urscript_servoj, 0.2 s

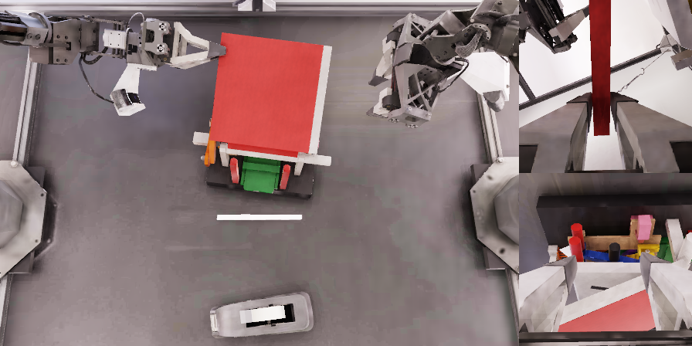R joints -34 -16 33 10 55 150, 153 -171 176, 6 34 -94, -99 15 0, 45. L joints 54 19 37 -113 73 -98, 231 64 165, -14 -99 -1, 40 -5 -92, 12. Camera -161 14 798, 30 -2 -96, -1 -100 1
servoj([-0.5973, -0.2735, 0.5767, 0.1713, 0.9558, 2.6224]) # right
rq_move(65) # right
servoj([0.9420, 0.3295, 0.6487, -1.9705, 1.2801, -1.7111]) # left
rq_move(205) # left

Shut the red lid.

rq_move(64) # right
servoj([0.9555, 0.4143, 0.6192, -1.9742, 1.3134, -1.8309]) # left
rq_move(208) # left
